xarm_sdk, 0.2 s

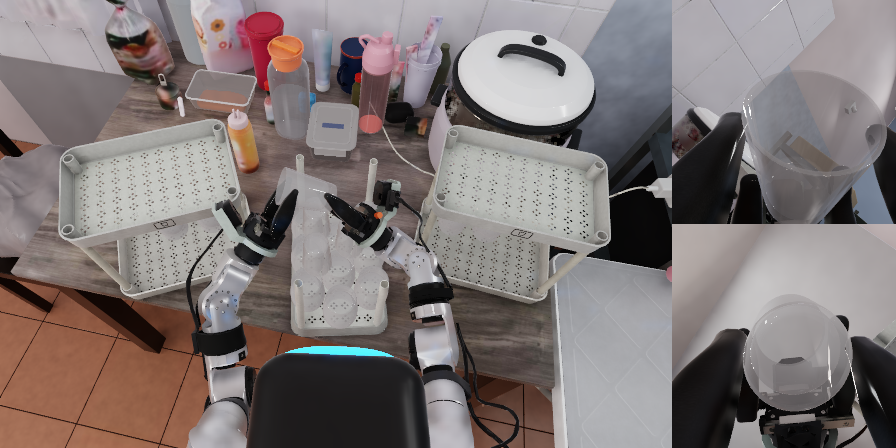R 391 13 325, 29 77 57, 65 28 -71, 49. L 388 70 345, 65 -53 54, -73 -24 64, 59. Camera -4 6 907, 51 -1 -86, 1 -100 2
right.set_servo_cartesian([390.7, 13.5, 325.0, -51.1, -24.6, -39.2])
right.set_gripper_position(539)
left.set_servo_cartesian([388.1, 70.2, 344.9, 49.7, -33.1, 75.4])
left.set_gripper_position(642)

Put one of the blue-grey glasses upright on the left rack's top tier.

right.set_gripper_position(391)
left.set_servo_cartesian([388.0, 69.9, 345.1, 49.5, -33.1, 75.5])
left.set_gripper_position(447)
